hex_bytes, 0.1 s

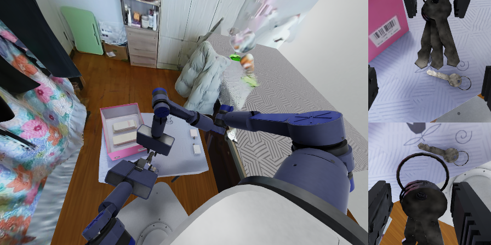R -2 599 218, -4 99 -14, 94 -1 -33, 29. L -29 576 152, 21 74 64, 95 1 -32, 52. Base. Head -40 62. Camera 745, 21 80 56, 97 -25 0

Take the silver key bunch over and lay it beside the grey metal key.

800800800800800800CA580180882D800800800683800800800800800
